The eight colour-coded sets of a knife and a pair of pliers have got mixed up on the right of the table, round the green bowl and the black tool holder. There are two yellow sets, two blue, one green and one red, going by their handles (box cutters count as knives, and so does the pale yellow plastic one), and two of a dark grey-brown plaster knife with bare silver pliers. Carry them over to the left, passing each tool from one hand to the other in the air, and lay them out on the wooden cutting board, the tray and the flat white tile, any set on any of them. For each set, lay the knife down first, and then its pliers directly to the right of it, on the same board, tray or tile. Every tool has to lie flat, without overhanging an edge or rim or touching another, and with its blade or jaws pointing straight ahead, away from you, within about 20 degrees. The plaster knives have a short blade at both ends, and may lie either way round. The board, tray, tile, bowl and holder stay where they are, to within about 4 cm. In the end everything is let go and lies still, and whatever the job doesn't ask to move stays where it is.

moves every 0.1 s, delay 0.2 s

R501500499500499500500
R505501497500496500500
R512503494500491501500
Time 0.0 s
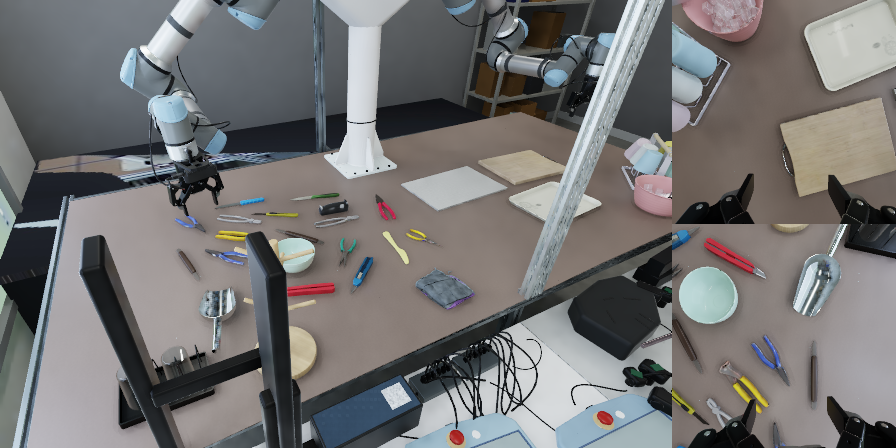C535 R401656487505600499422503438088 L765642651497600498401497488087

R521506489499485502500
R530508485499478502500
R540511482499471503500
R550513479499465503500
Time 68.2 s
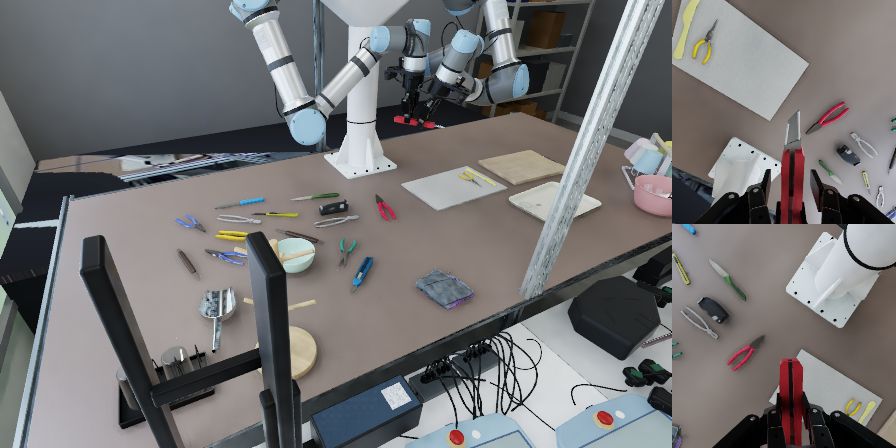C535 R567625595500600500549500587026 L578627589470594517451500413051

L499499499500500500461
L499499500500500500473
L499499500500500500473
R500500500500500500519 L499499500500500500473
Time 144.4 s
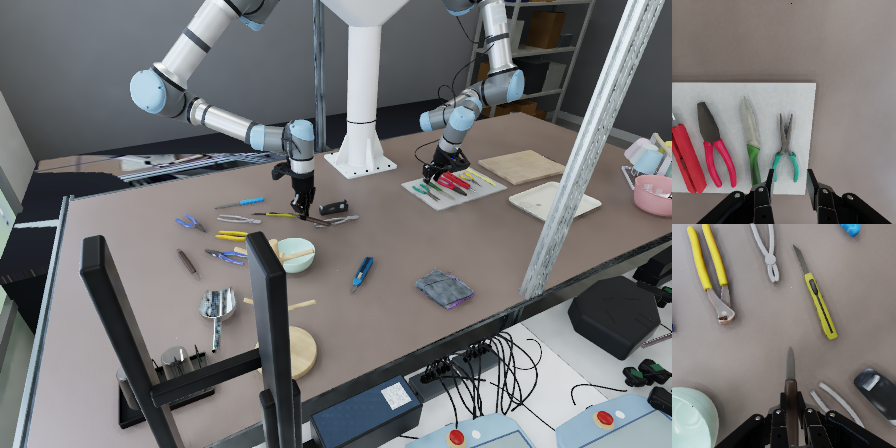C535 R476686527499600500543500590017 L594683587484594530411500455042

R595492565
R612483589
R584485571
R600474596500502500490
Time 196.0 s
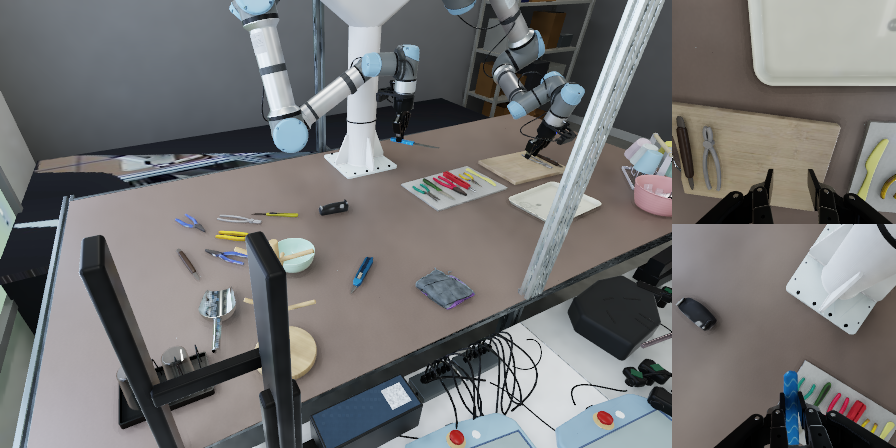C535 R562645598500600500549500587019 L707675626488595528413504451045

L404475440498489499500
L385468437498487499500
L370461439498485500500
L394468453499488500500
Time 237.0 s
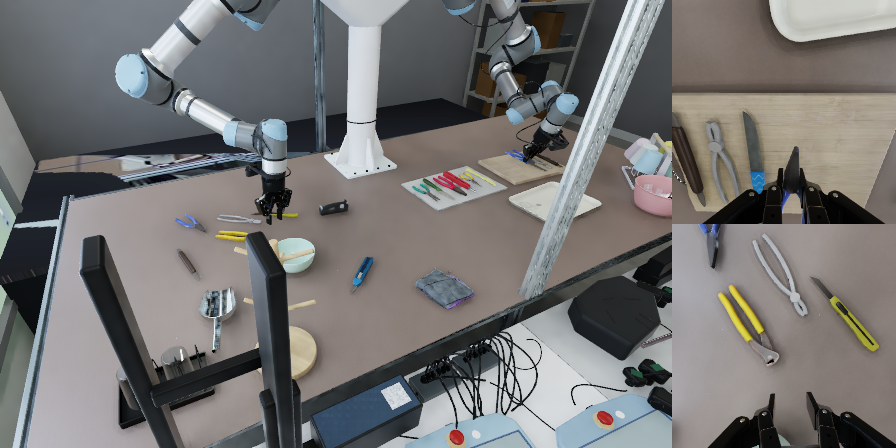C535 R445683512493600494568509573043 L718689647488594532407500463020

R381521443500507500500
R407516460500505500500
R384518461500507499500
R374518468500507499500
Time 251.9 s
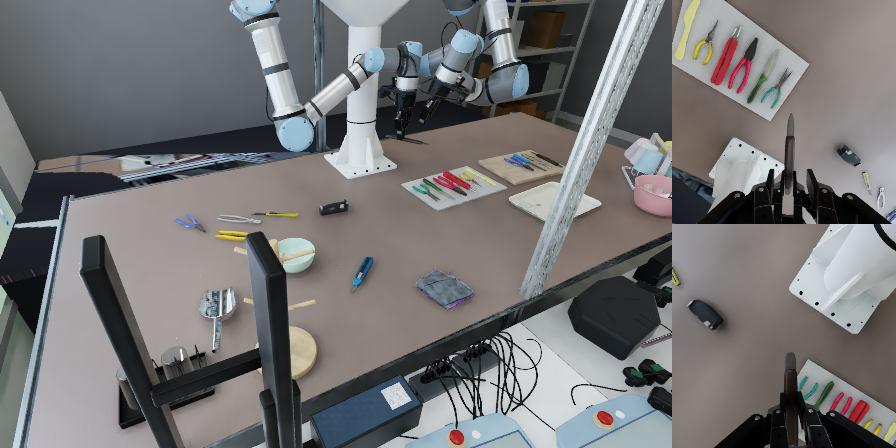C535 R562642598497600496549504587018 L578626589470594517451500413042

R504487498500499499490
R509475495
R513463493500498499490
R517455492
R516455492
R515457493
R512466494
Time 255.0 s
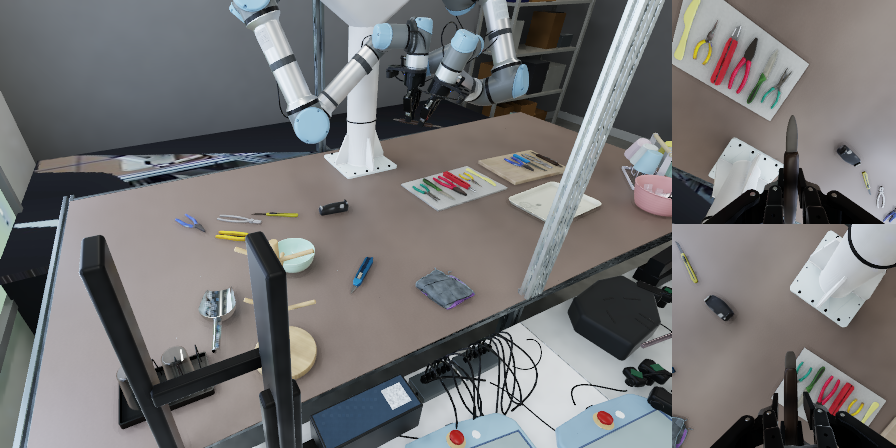C535 R568623595498600496547504588035 L578626589470594517451500413019

R499474500500500500527
R499482500500500500526
R499489500500500500511
R499495500
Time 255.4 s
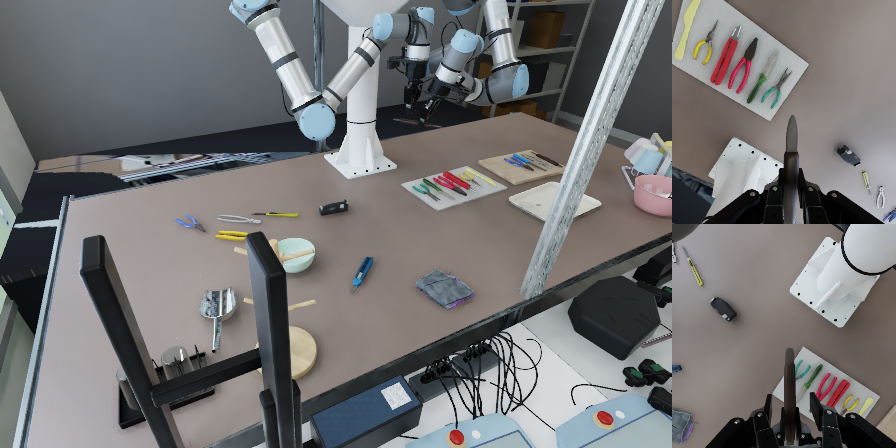C535 R569615595498600496547504588057 L578626589470594517451500413019

R500497500
hold
hold
hold
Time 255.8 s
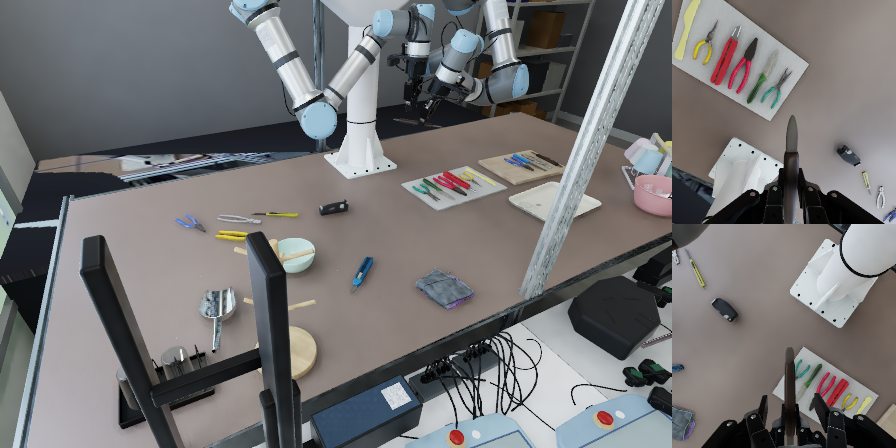C535 R569614595498600496547504588062 L578626589470594517451500413019

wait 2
L504503500
L514512500500502500490
L531525500499505499490
L553541501499509498490
L575556503498512497490
L597569508498516497490
L618579516498519497490
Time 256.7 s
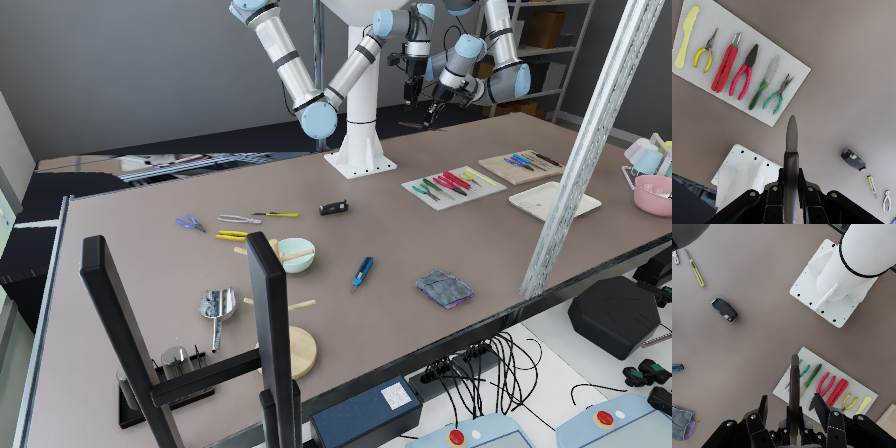C535 R569613595498600496547504588062 L584631589471594518447500415019

L596563515499515498490
L609567524499517498490
L621570534500518498490
L599555529500515499490
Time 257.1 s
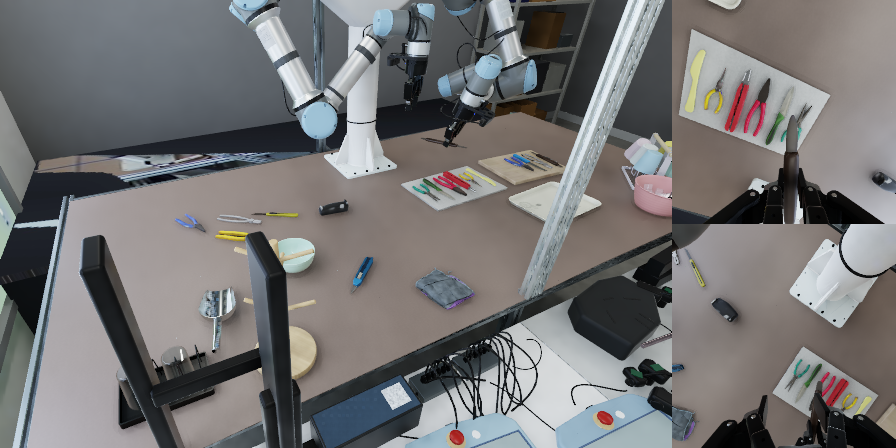C535 R569613595498600496547504588062 L608648591476595520436500423019

L614560541500517499490
L585543533500512499490
L601548546501515499490
L615551560501517500490
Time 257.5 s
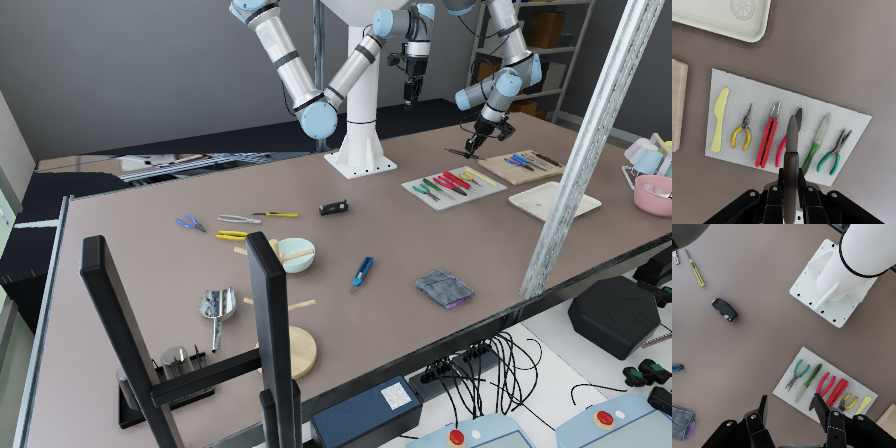C535 R569613595498600496547504588062 L634663599480595522426501432018

L595541551501514500490
L606543564501516501490
L608541573502516501490
L586532560501513501490
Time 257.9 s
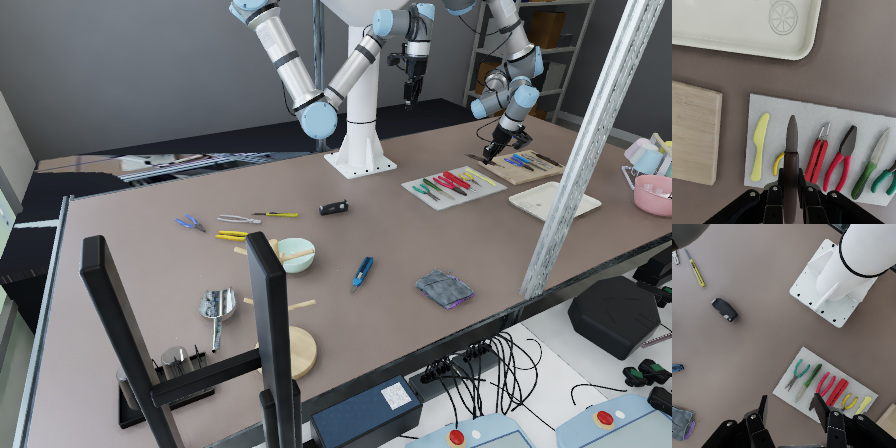C535 R569613595498600496547504588062 L658674610483595525419501442018

L588530568502513501490
L584527570502513502490
L581524572502513502490
L571520567502512502490
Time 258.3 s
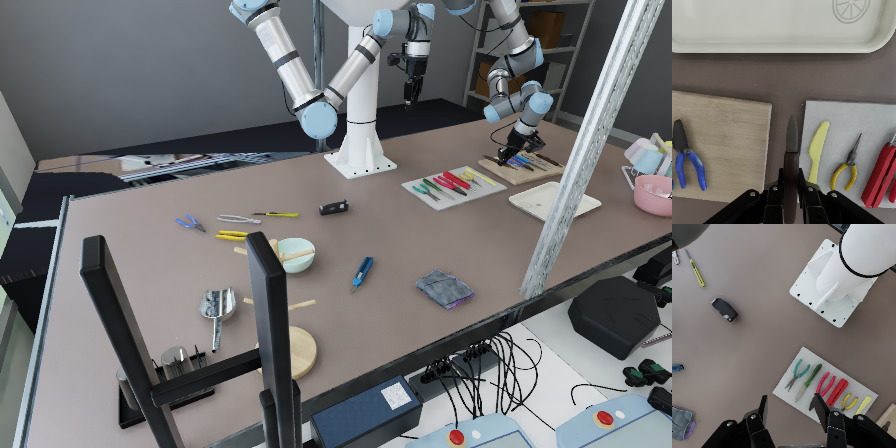C535 R569613595498600496547504588062 L681683625486595528412501452018

L554514554501509501490
L536509536501506501490
L521505522500503500490
L511503511
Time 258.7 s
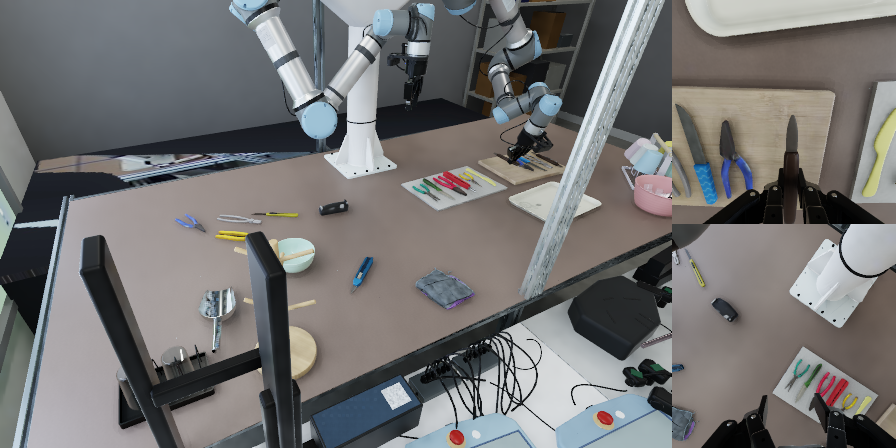C535 R569613595498600496547504588062 L698688640487594531408500461018

L506501505
L503500503
L502500501
hold
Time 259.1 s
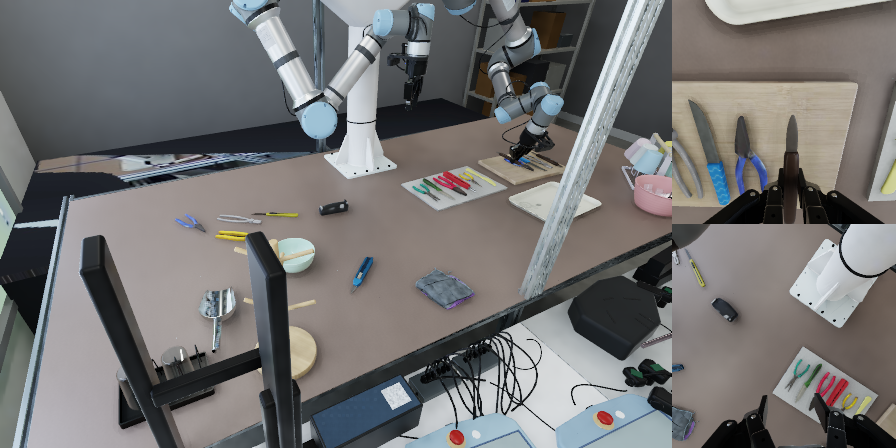C535 R569613595498600496547504588062 L702689644487594532407500463018

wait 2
R499503499
R497510496
R493522492
R488536486500499500500
R481550480500498500500
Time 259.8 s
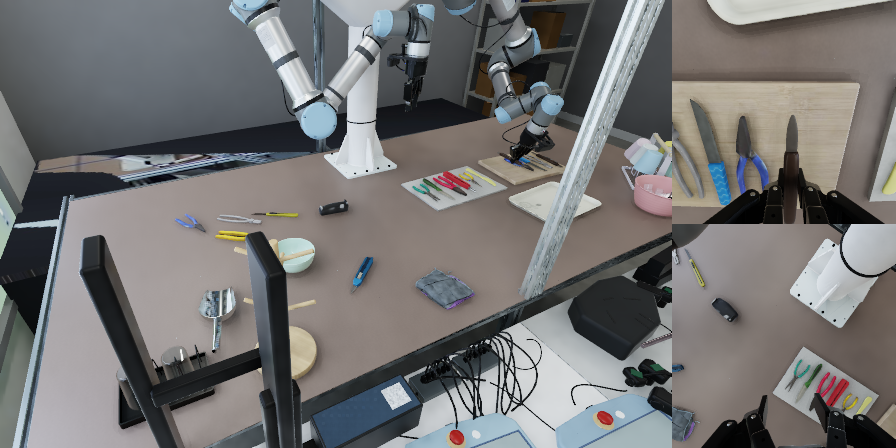C535 R568614594498600496547504588062 L702689644488594531407500463018

R473564474
R463576468500497500500
R453585463501496500500
R441591459501495500500
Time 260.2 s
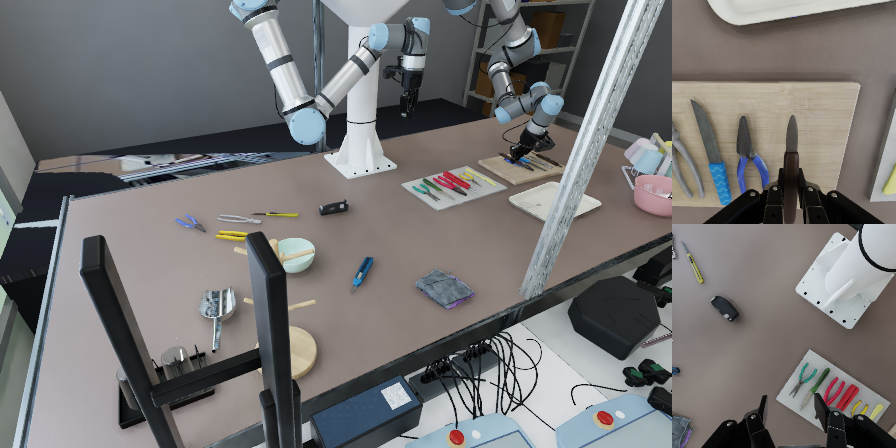C535 R564625590498600496546504589062 L702689644488594531407500463018

R428594456501495500500
R415594453501495499500
R431571464501496499500
R422567464501496499500
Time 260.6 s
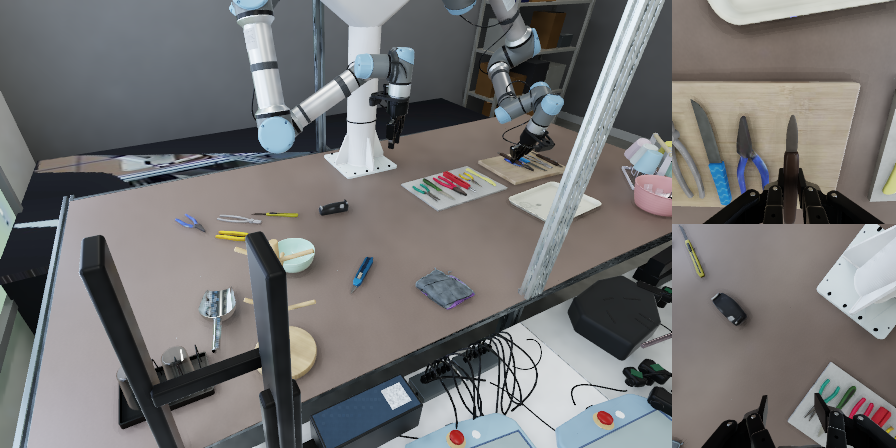C535 R551647581498600497543504590062 L702689644488594531407500463018

R411563464501496500500
R395563461501495500500
R414548469500496500500
R404544469500496500500
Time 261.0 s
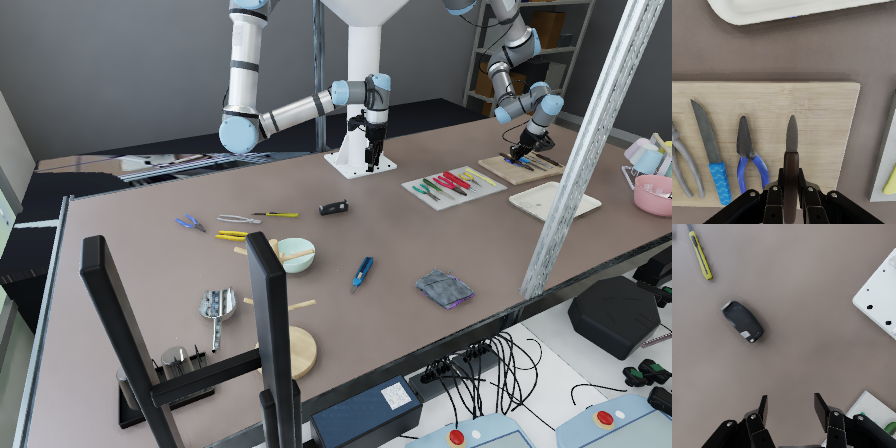C535 R532665572499600497540503592062 L702689644488594531407500463018

R396537471500496500500
R383532471501495500500
R373525472501495499500
R400516480501496499500
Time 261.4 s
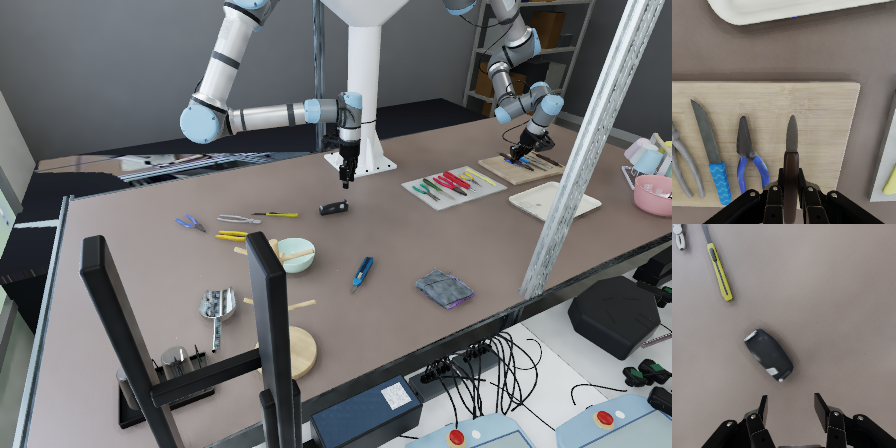C535 R508677564499600498537503593062 L702689644488594531407500463018

R399508483501496499500
R400500486501496500500
R395493487501495500500
R394487490501495500500
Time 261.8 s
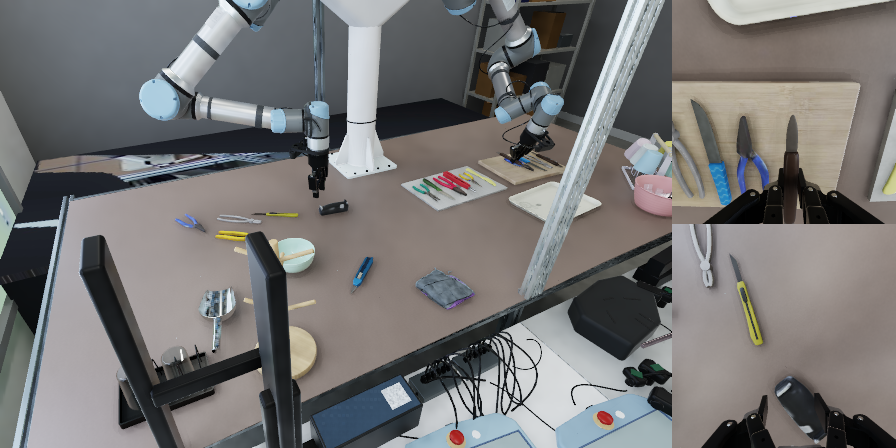C535 R481682559499600498533502594062 L702689644488594531407500463018

R399481492500495500500
R408478496500496500500
R419476498500497500500
R433477499500497500500
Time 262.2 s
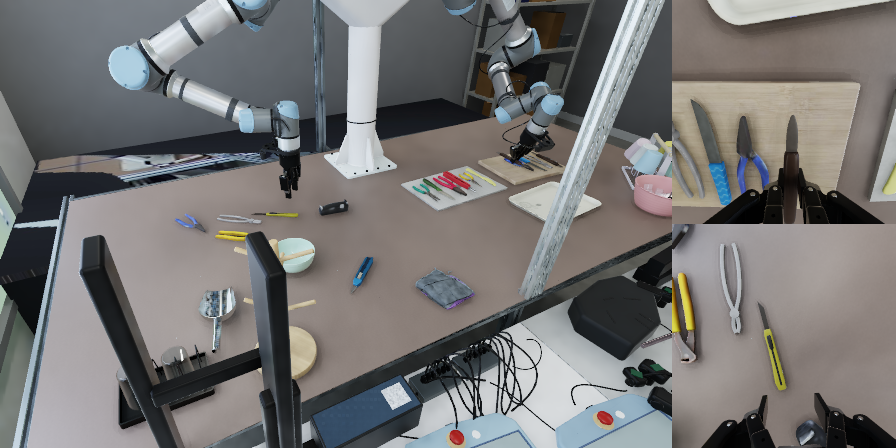C535 R456680556499600499529501596062 L702689644488594531407500463018

R447479500
R463484501
R477489501
R487494501
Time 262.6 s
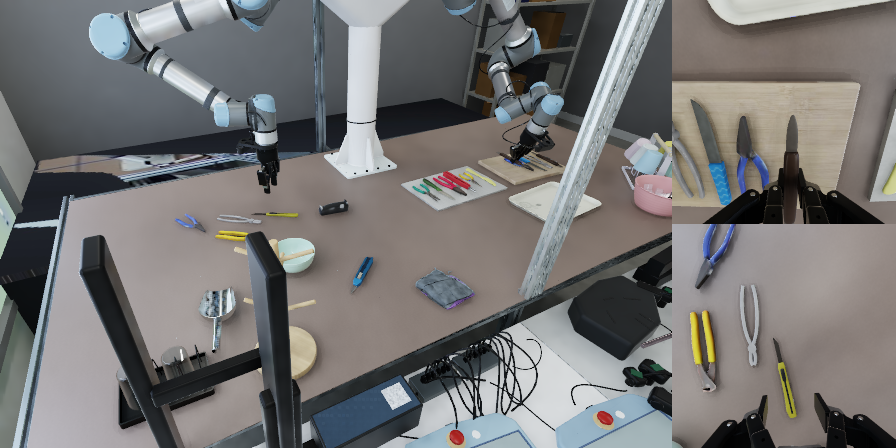C535 R439675556499600499527501596062 L702689644488594531407500463018

R494497501
R497498500
hold
hold
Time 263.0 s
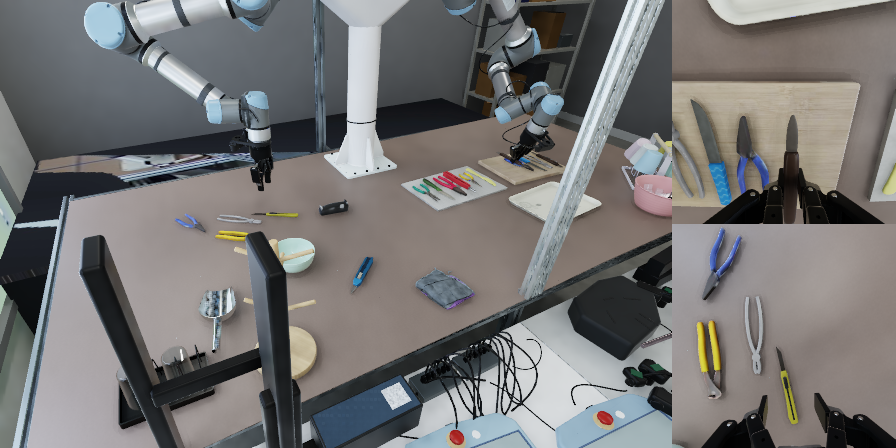C535 R434673556499600499527501596062 L702689644488594531407500463018

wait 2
R494507498
R478523492501498499500
R454543483
R427559476501496500500
R407566472501495500500
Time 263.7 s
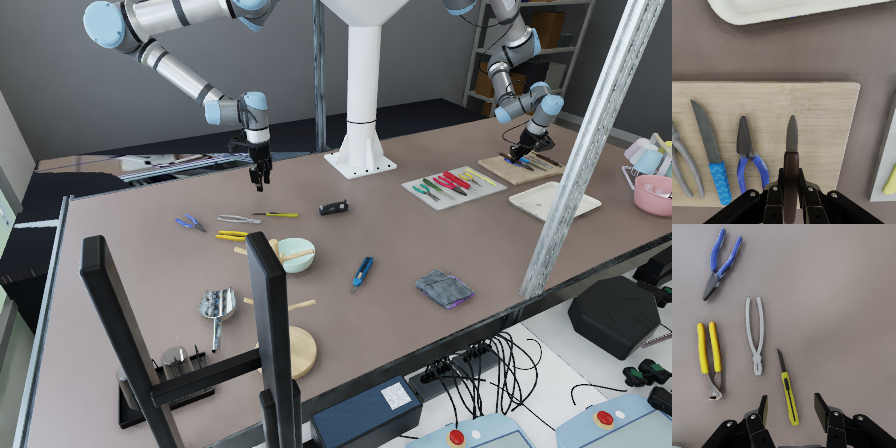C535 R433674555500600499526501597062 L702689644488594531407500463018

R400562473501495500500
R412548477501496500500
R436532484
R460518491
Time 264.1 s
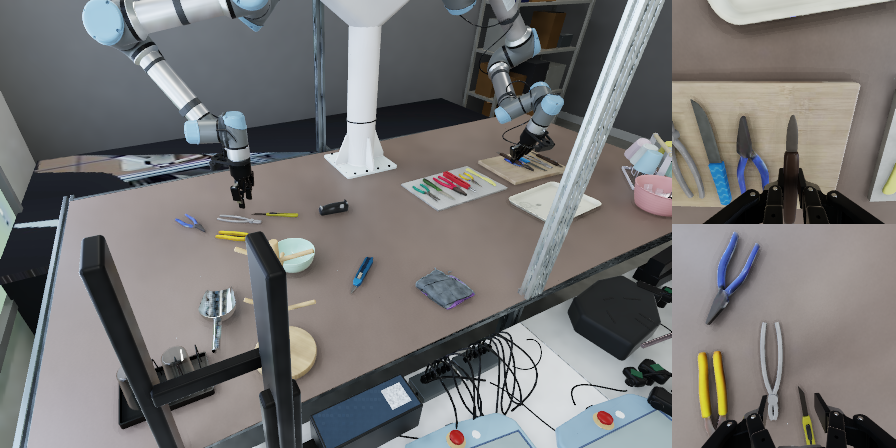C535 R414689549500600500523500597062 L702689644488594531407500463018

R478509495
R489505498
R494503499
R497502500
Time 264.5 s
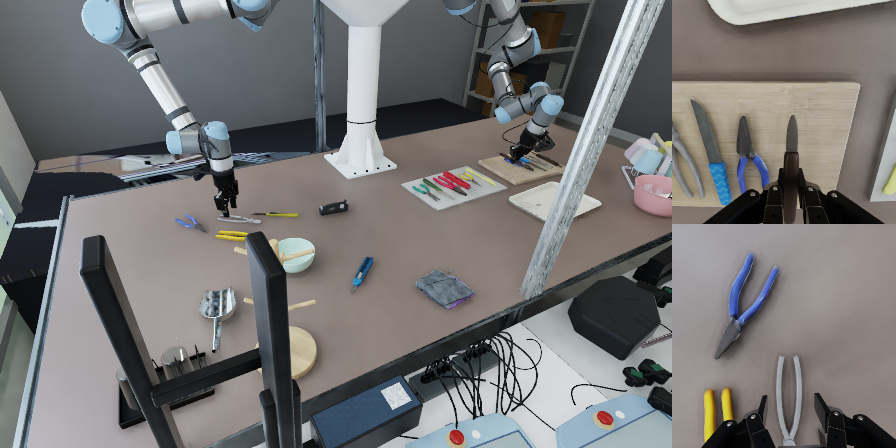C535 R402695546501600500521500598062 L702689644488594531407500463018

R498501500
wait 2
R498505501 L500506500
R497509501500501500500 L500512499
R496513501500502500500 L500518499
R498513501 L501518499
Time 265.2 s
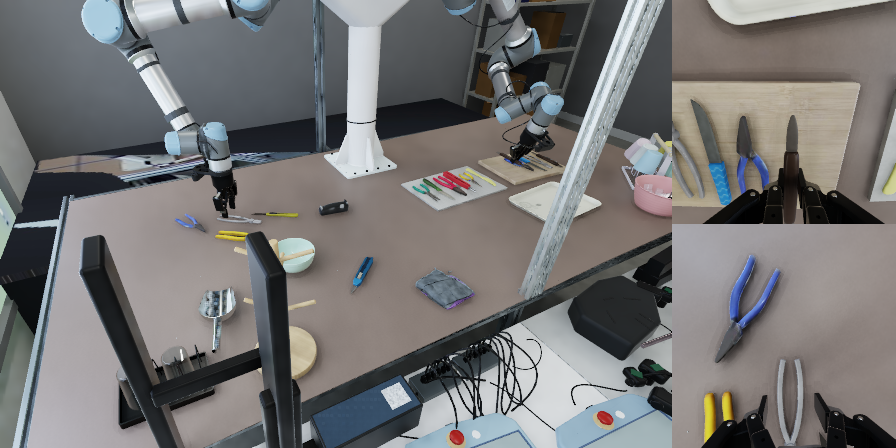C535 R401695546500600500521499598062 L702689644488594531407500463018

R499513501 L501517499
R500513500 L501515500
R501511500 L501512500
R501509500 L501510500
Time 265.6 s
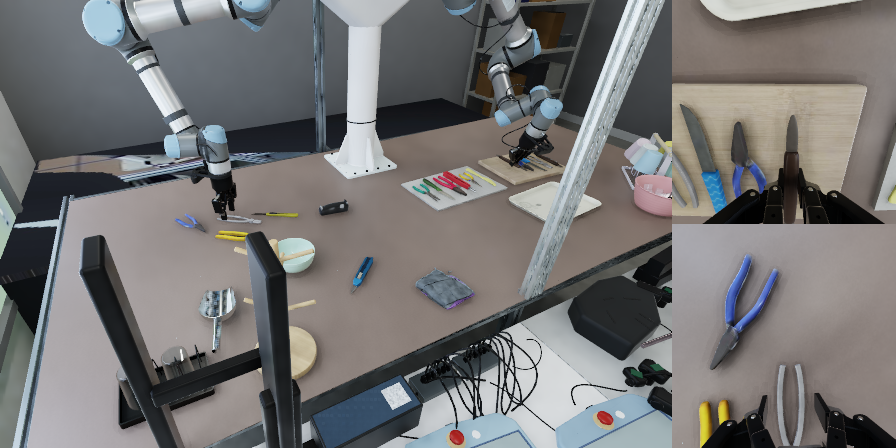C535 R400698547500600501522499597062 L702693644487594531407500463018

R502507500500500500460 L501507500501499500514
R502504500500500500460 L501504500501499500510
R502503500500500500460 L500503500500499500510
R501502500 L500502500500500500510
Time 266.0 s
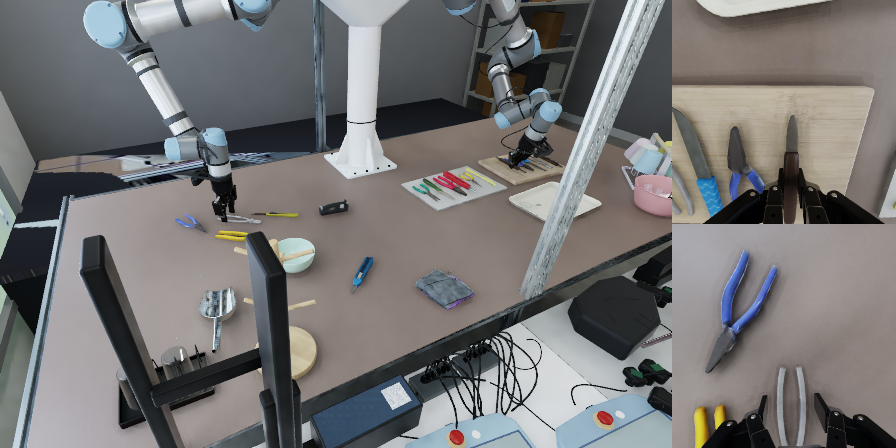C535 R400700547500600501523499597062 L702695644487594532407500462018

R501502500499500500460 L500501501500500500508
R501501500499500500463
R501499500499500500463 L501498501
R500500500500500500463 L500500500
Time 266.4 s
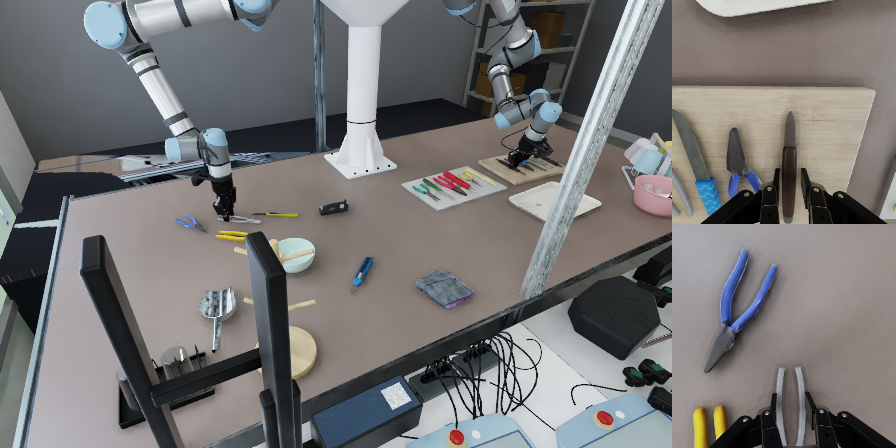C535 R400700547500600500523499597038 L702695644487594532407500462028

hold
hold
hold
hold
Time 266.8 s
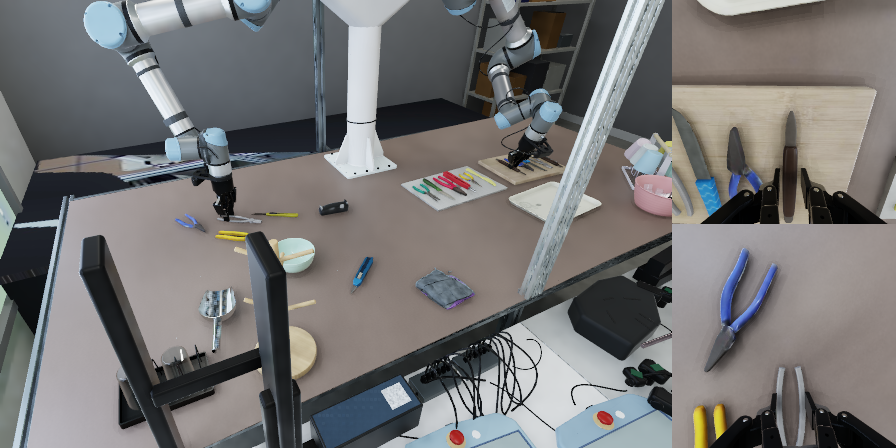C535 R400700547500600500523500597038 L702695644487594532407500462028

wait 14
R500497500 L500497500
R500494500 L500494500
R500483500 L500483500
R499473500 L500472500
R503459502 L495458497500500500529
R509448504 L490448495500500500529
R509457504 L490456495500500500529
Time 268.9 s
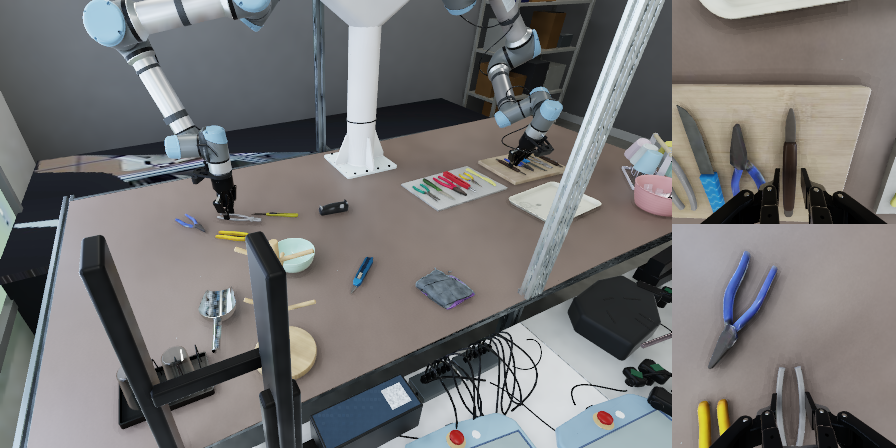C535 R400697547501600500523499597038 L702692644488594532407501462028

R507468503 L492468496499500500529
R503481502 L495481497499500500518
R500490501 L497489498
R499495501 L498494499
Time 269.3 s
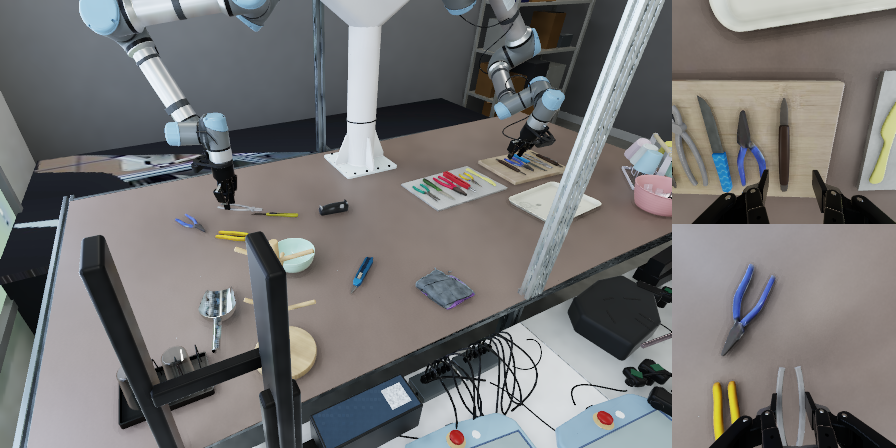C535 R403687547501600500523499597038 L700683643488594532407501462056

R498498500 L499496499
R498499500 L499498499
R498499500 L500498499
R498499500
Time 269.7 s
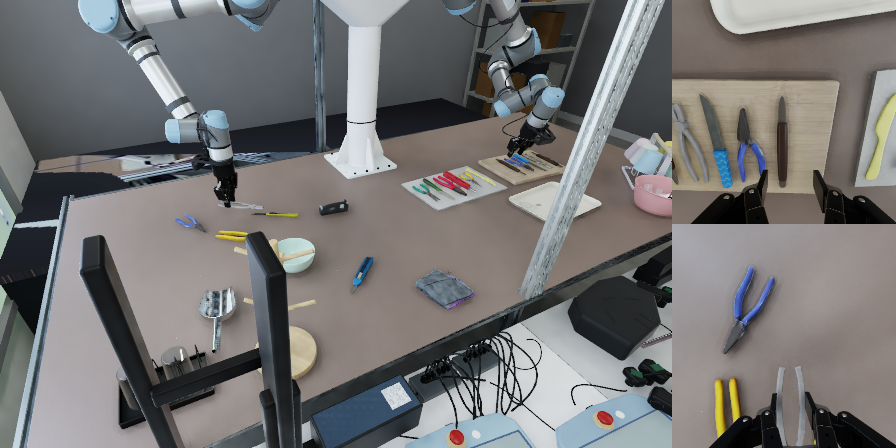C535 R403685548501600500523499597038 L700681643488594532407501462058

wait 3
R502500500
R513503500
R530506499500501500490
R552509499500502500490
R574510499
R592508500500504500490
R608504502500504500490
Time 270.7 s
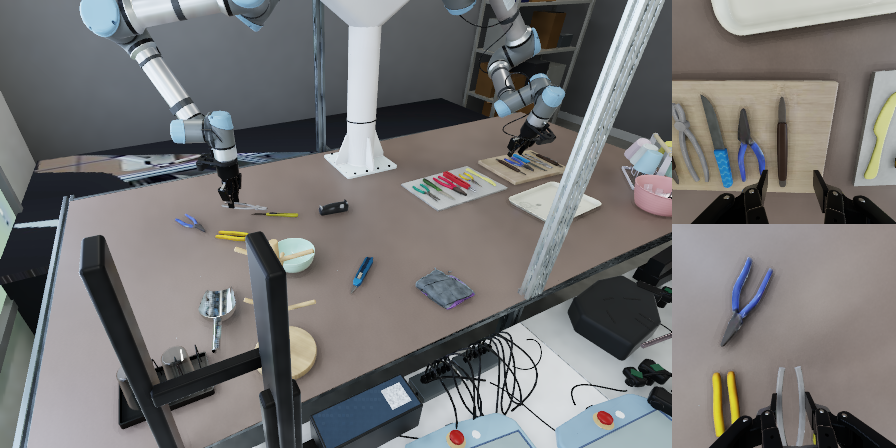C535 R408686547500600500523500597038 L700680643488594531407500462058

R619496504500505500490
R625487507500505500490
R628477509500506500490
R598478508500504499490
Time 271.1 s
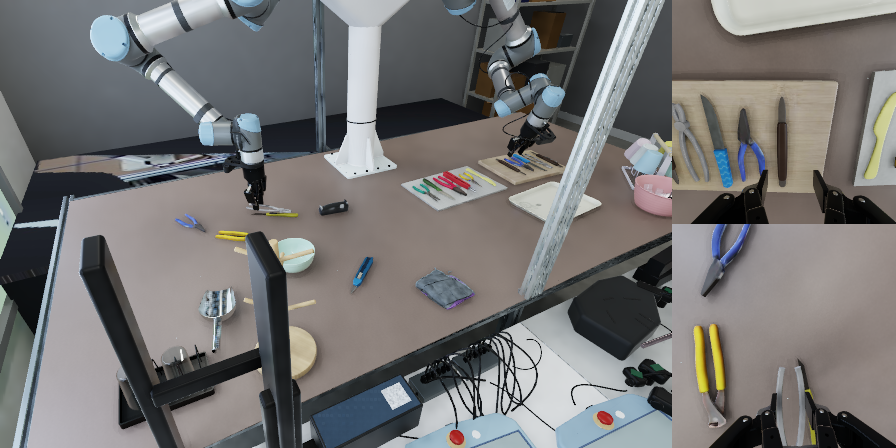C535 R432688547500600500526500596038 L700680643488594531407500462058

R595471510500504499490
R590464512500504499490
R591457514500505500490
R588451516500505500490
